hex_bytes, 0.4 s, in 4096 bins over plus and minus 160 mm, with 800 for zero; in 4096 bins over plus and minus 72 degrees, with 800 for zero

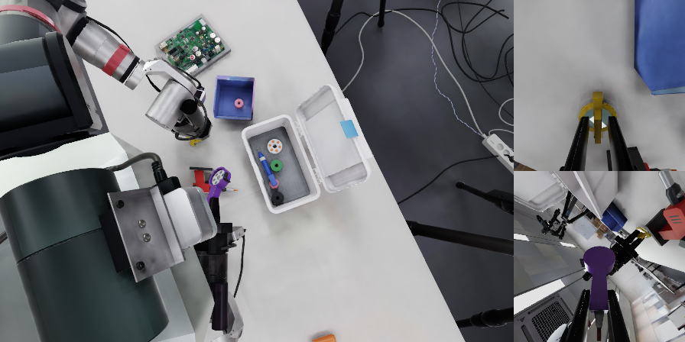R -116 733 36, -2 2 100, -75 66 -3, 20. L -190 887 257, 0 100 0, 97 0 -23, 24. Camera 918, 0 99 15, 100 0 0

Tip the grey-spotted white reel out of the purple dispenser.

800800800800800800FFF7FF8097C47FF800800B6F
